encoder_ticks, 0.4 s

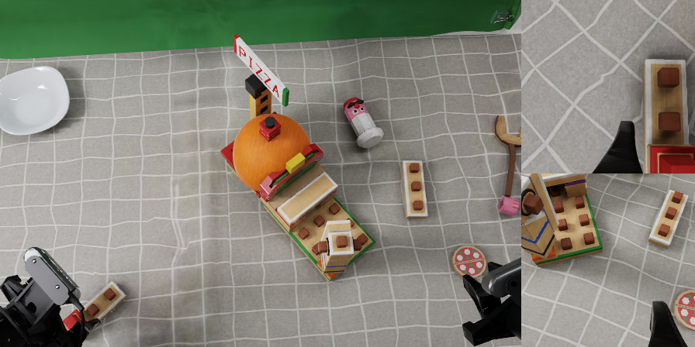R joints -7 48 -32 31 39 -43, 243 -250 173, 66 24 -71, 35 -94 0, 31. L joints 21 79 -37 -40 47 97, 261 288 69, 33 -37 -87, -75 -66 -1, 58. Camera 94 41 929, 38 -3 -92, -7 -100 0
1972,2594,1685,2397,2496,1554,31,2283,2947,1630,1590,2583,3151,58

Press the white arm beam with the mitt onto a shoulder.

1972,2594,1685,2397,2496,1554,31,2274,2962,1631,1582,2575,3159,58
